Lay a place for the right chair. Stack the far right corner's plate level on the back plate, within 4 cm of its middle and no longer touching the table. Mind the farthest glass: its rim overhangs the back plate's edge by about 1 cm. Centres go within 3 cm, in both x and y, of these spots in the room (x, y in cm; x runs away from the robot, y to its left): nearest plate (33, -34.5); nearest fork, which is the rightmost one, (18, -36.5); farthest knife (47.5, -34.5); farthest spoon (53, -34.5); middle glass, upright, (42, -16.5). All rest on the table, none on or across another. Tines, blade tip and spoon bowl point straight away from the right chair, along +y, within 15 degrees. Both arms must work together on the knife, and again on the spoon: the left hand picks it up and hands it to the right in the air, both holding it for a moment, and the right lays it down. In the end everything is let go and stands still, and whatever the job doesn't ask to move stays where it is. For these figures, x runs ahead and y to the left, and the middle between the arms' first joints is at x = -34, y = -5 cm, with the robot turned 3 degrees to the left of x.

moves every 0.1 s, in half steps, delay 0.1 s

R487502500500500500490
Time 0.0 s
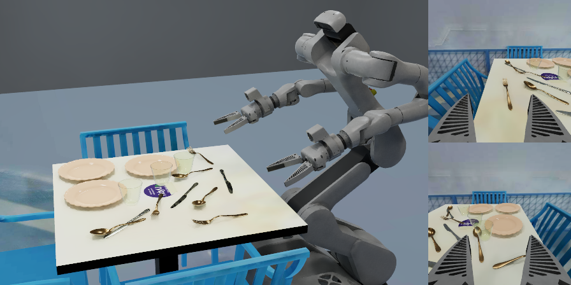C520 R508669752411534468467502594117e667624787 L554671630413537468466501594119e708617684

R475504499498500499490
R446506496496502499483
R425508494494502498490
R396508492492502497484
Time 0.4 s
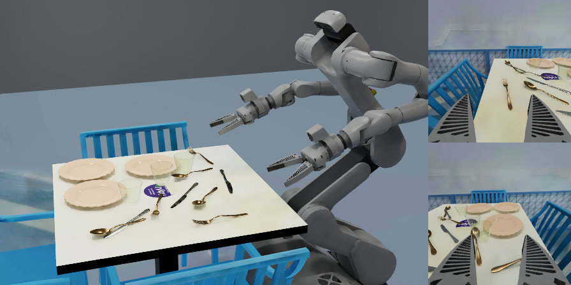C520 R498672752412535468468505595093e656638785 L554671630413537468466501594119e708617684

R378508490492502497490
R367506486492502499484e344628480
R364504487492502499490e340604478
R365506490491502497487
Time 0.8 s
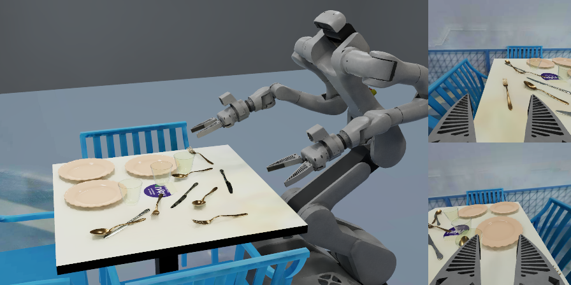C520 R477676751413537468470510595073e633657781 L554671630413537468466501594119e708617684

R367504490487504495493
R376506491480506491488
R383510490475508487493
R393512489466512481489
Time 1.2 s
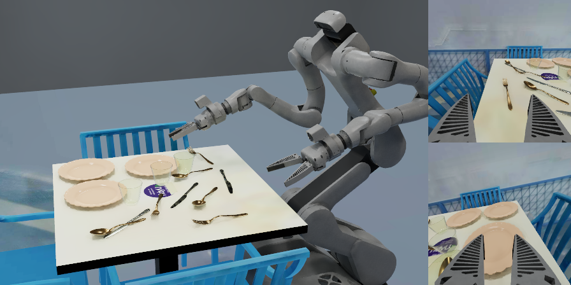C520 R451681750415540467477527593055e601667770 L554671630413537468466501594119e708617684

R400514489458514476493
R405514487453516472489
R406514483453516472493
R407512475451514472489e358450445
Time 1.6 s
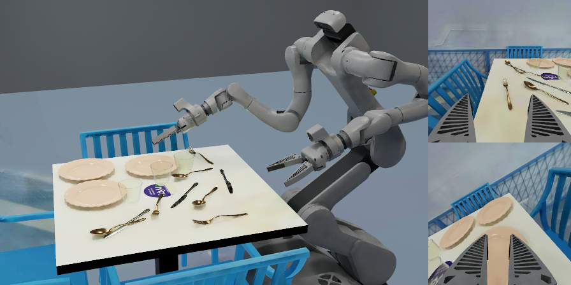C520 R436686751418546465494553584042e577664759 L554671630413537468466501594119e708617684

R407512475451514472493e363440461
R407512481453514472489
R408508478453514472493
R408506473451514472491
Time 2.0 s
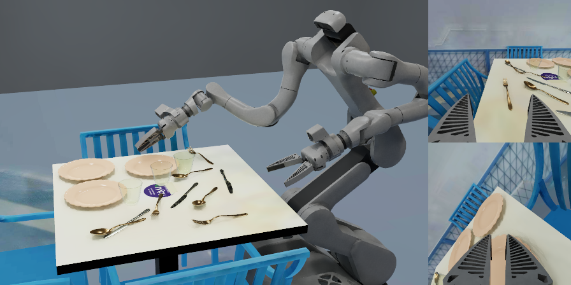C520 R417694750425551458520578559025e549649754 L554671630413537468466501594119e708617684

R406500471452514474500e391414526
R416494478459512479500e413430545
R430504498467512480500
R449500501477508487500
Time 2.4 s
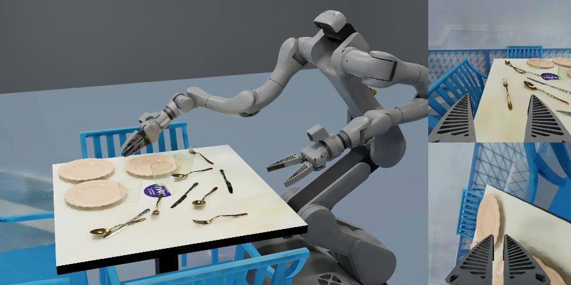C520 R403696746430550450538586534021e533637758 L554671630413537468466501594119e708617684

R463492497486506493500
R480496503492504497500
R491496501
R497498503
